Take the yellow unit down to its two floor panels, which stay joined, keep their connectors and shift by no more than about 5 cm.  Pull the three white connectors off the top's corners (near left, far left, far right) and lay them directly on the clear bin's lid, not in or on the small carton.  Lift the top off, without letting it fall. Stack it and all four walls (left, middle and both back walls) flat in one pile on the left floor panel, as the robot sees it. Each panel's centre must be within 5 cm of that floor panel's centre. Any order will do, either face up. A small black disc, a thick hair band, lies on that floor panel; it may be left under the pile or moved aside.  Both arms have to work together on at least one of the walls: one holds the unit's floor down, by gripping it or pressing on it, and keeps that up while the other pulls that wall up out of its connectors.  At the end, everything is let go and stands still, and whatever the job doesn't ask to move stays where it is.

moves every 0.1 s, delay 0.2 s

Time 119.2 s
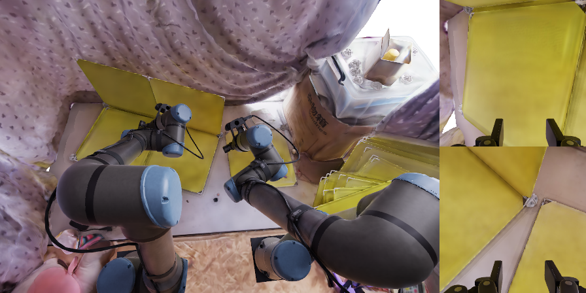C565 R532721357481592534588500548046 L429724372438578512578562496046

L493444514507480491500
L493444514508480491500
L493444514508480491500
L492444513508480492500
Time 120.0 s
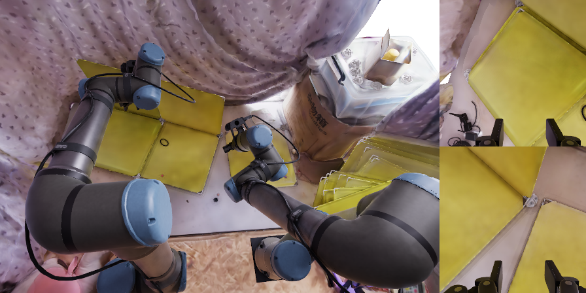C565 R532721357481592534588500548046 L424685381454589499578540547046

L496468508505489495500
L498486503502495498500
L499493502
hold
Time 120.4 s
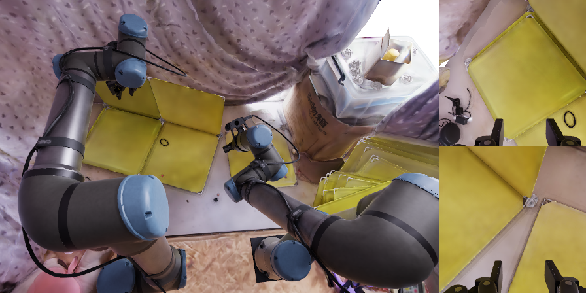C565 R532721357481592534588500548046 L422671385462593498572531563046

hold
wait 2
L499500504500498499500
L495499515502495498500
L490499531504490495500
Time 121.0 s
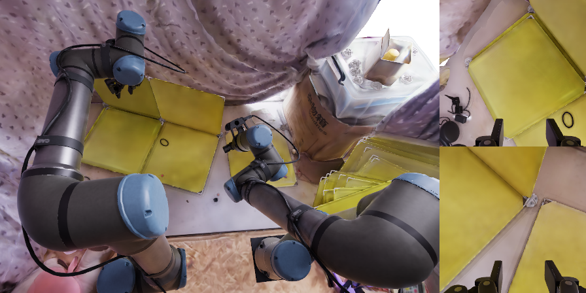C565 R532721357481592534588500548046 L422670385463593498571530564046

L484499545506486493500
L478501554507482492500
L474503558508479491500
L471506558508478490500
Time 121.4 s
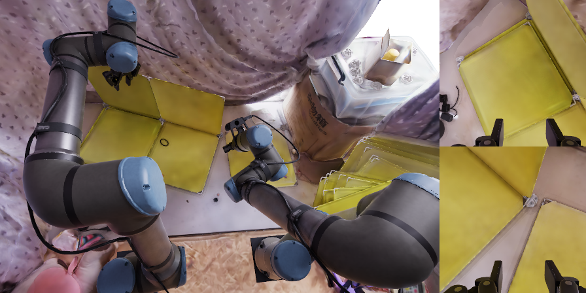C565 R532721357481592534588500548046 L418670397469595498563522574046

L471508555508478490500
L471510548507479491500
L474511539506482492500
L479510529504486493500
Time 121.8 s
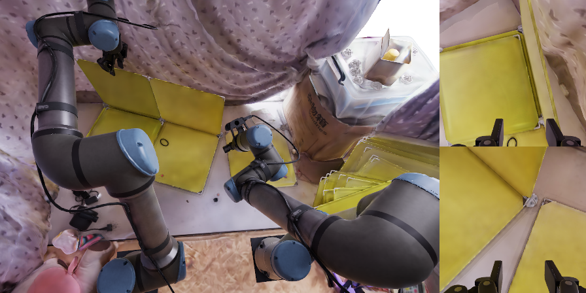C565 R532721357481592534588500548046 L407672418480598501542507590046

L487507517502491496500
L495503508501496498500
hold
hold
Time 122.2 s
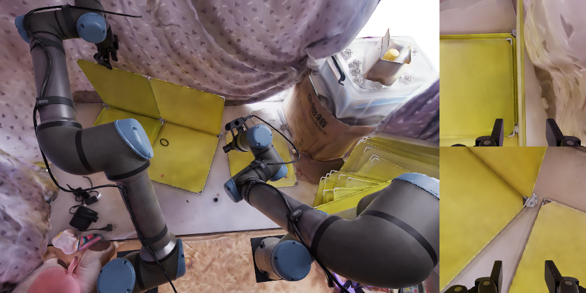C565 R532721357481592534588500548046 L401675427487599503527501596046

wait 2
R496502503
R484507511
R467516521
R449526529
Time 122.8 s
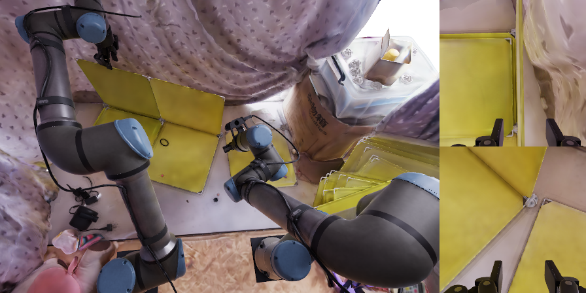C565 R531722358481592534588500548046 L401675428488599503527500596046

R437538533
R429548533
R426558529
R427564523
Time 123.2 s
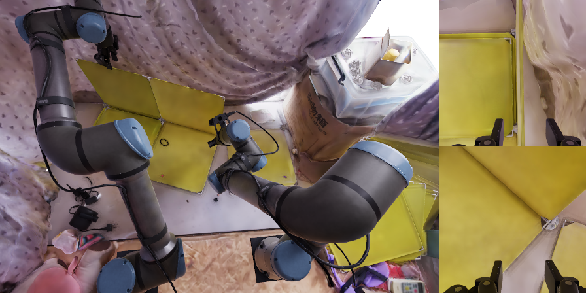C565 R513732369481592535588500548046 L401675428488599503527500596046

R432566516
R443561510
R456550505
R473533502
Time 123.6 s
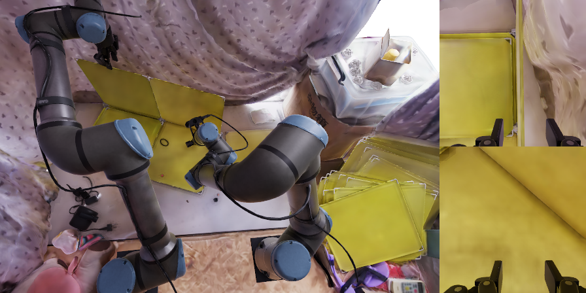C565 R487754377481592534588500548046 L401675428488599503527500596046

R488516500
R497505499
hold
hold
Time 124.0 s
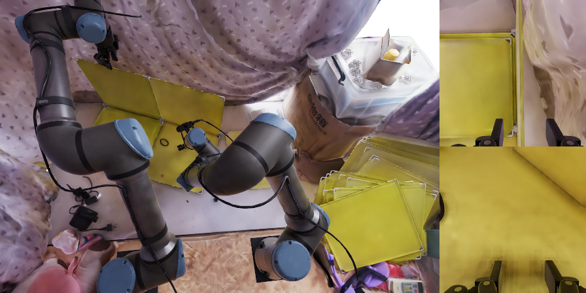C565 R478765378481592534588500548046 L401675428488599503527500596046

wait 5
L500506499
R500501500 L501512499
R500502500 L502516498
R500502500 L502515499
R500502500 L501515500500500500493
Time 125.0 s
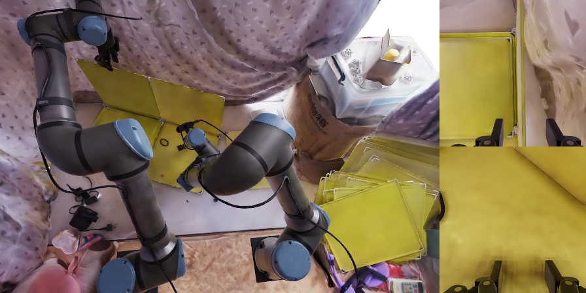C565 R478765378482592534588500548046 L401678427488599503527500596046

R500502501 L500516501500500500493
R499502501 L499516501500500500494
R499501501 L500511500
L499507500500500500488
